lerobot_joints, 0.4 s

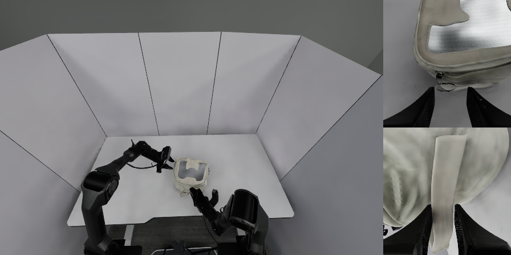R joints 67 108 -14 35 -67 94, 234 -62 82, 79 49 -36, -37 -10 -93, 24. L joints -16 114 -83 -46 58 112, 376 57 126, 1 -65 -76, -98 16 -15, 38. Camera -89 -34 904, 70 -3 -71, -3 -100 1
{"right_j1.pos": 66.7, "right_j2.pos": 108.1, "right_j3.pos": -14.0, "right_j4.pos": 34.7, "right_j5.pos": -67.5, "right_j6.pos": 94.5, "right_grip.pos": 25, "left_j1.pos": -16.0, "left_j2.pos": 114.2, "left_j3.pos": -82.8, "left_j4.pos": -46.4, "left_j5.pos": 58.1, "left_j6.pos": 111.7, "left_grip.pos": 38}

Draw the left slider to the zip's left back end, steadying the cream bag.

{"right_j1.pos": 66.7, "right_j2.pos": 108.1, "right_j3.pos": -14.0, "right_j4.pos": 34.7, "right_j5.pos": -67.5, "right_j6.pos": 94.5, "right_grip.pos": 22, "left_j1.pos": -17.0, "left_j2.pos": 115.2, "left_j3.pos": -82.7, "left_j4.pos": -47.2, "left_j5.pos": 55.6, "left_j6.pos": 111.7, "left_grip.pos": 37}
